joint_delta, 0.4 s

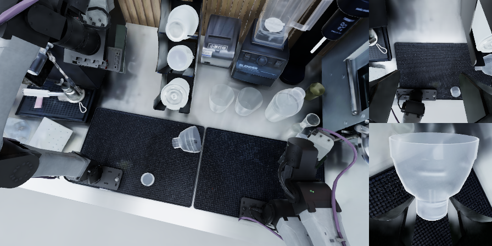R joints 12 39 19 -31 38 20, 190 -368 77, 61 -51 -61, -46 -85 25, 43. L joints -14 85 106 -84 -6 -13, 277 249 300, 45 -1 -89, 0 -100 1, 87. Camera 17 -15 740, 31 7 -95, 21 -98 0

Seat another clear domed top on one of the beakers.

R502495507492503500457
